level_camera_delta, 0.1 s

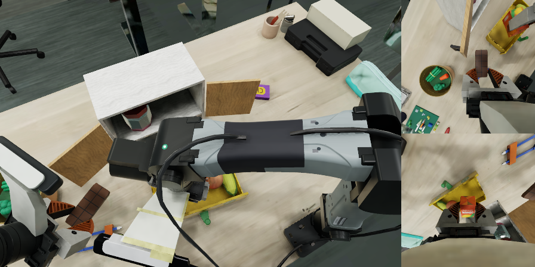R -49 563 152, -5 99 10, -97 -7 22, 49. L -256 531 75, 24 90 38, 83 1 -55, 42. Camera 659, 0 89 46, 100 0 0

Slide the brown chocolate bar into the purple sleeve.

R517521501503498490494 L502504499500501499485
